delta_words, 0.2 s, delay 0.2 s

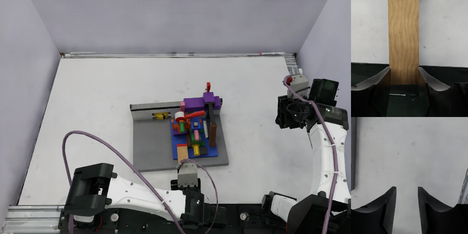R 356 750 446, -13 77 63, 98 0 20, 31. L 34 872 221, 0 75 66, 100 -5 6, 38. Camera 954, 0 86 52, 100 0 0

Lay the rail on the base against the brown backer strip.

R right 0 open 1 L left 11 up 4 away 12 tipaway 4 tipleft 3 close 38
